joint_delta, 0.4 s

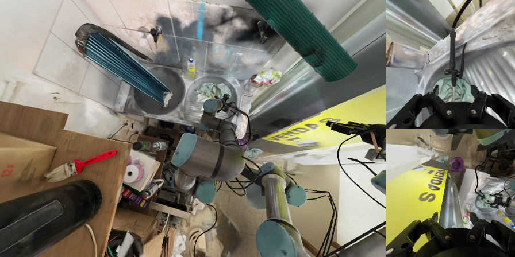R joints 45 -126 111 -95 -69 -42, 377 -307 412, 48 2 -88, -1 100 2, 88. L joints 72 -62 122 -180 -109 -80, 591 103 35, 34 -46 -82, -74 41 -53, 88. Camera 256 319 971, 14 2 -99, 3 -100 -2

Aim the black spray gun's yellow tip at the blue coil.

L498508497495501498468
